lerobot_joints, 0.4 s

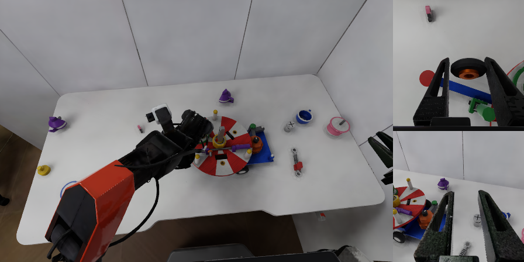R joints -51 66 -19 -57 71 11, 250 -365 290, 94 35 0, 35 -94 -1, 22. L joints -42 117 -93 36 43 -52, 389 122 149, 71 26 -65, 36 -93 2, 34. Camera 73 61 688, 51 -5 -86, -9 -100 0
{"right_j1.pos": -51.1, "right_j2.pos": 66.2, "right_j3.pos": -19.3, "right_j4.pos": -56.5, "right_j5.pos": 71.4, "right_j6.pos": 11.2, "right_grip.pos": 24, "left_j1.pos": -41.9, "left_j2.pos": 117.0, "left_j3.pos": -93.0, "left_j4.pos": 35.7, "left_j5.pos": 43.2, "left_j6.pos": -52.2, "left_grip.pos": 36}

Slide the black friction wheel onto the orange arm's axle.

{"right_j1.pos": -51.1, "right_j2.pos": 66.2, "right_j3.pos": -19.3, "right_j4.pos": -56.5, "right_j5.pos": 71.4, "right_j6.pos": 11.2, "right_grip.pos": 24, "left_j1.pos": -60.8, "left_j2.pos": 115.3, "left_j3.pos": -86.8, "left_j4.pos": 24.1, "left_j5.pos": 56.0, "left_j6.pos": -47.7, "left_grip.pos": 21}
